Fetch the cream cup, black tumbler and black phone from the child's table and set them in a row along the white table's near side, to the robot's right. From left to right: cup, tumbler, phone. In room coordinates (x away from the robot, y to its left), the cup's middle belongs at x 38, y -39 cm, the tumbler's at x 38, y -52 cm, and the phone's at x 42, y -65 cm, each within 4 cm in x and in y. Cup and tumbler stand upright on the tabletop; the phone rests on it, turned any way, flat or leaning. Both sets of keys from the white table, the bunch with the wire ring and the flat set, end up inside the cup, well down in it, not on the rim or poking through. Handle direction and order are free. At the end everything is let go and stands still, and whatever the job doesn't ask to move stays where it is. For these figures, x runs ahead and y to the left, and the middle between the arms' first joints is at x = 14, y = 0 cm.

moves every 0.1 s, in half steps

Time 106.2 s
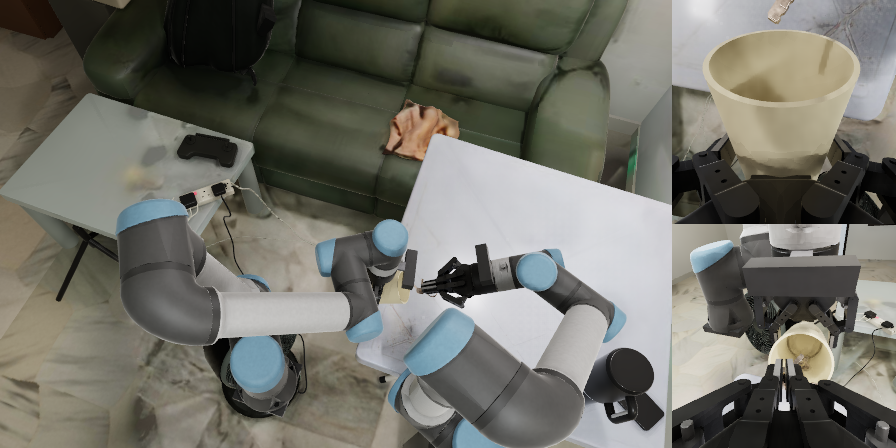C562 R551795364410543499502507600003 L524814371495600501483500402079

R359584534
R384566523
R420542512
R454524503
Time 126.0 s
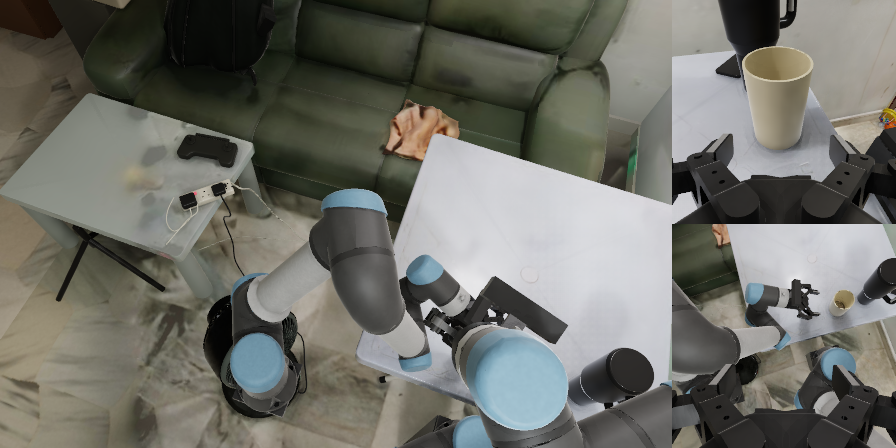C562 R546679297513593535581511442085 L601816332570552451443500418085

hold
hold
hold
hold
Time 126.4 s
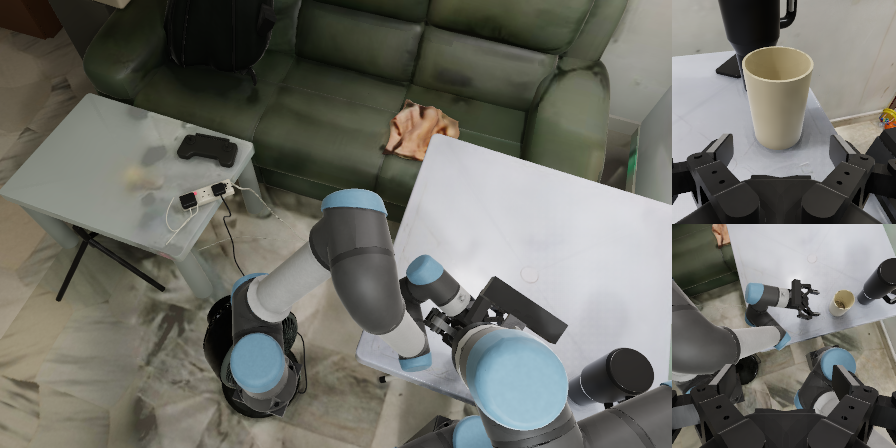C562 R546679297513593535581511442085 L602816332570552451443500418085

hold
hold
hold
hold
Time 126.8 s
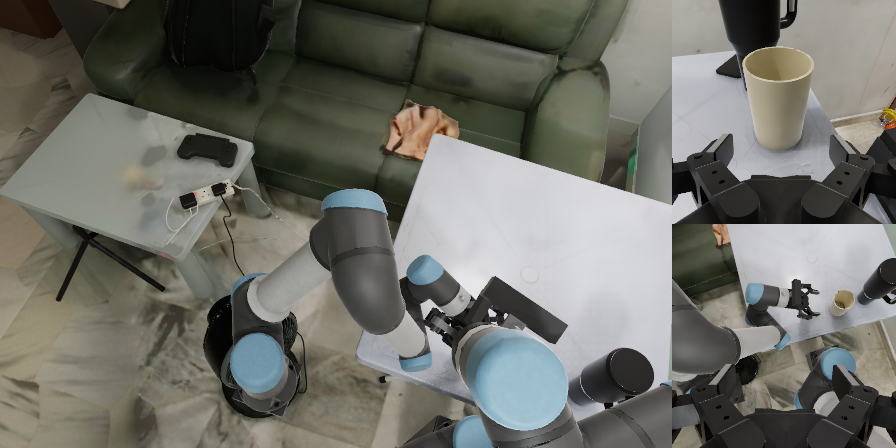C562 R546679297513593535581511442085 L602816332571552451443500418085

done
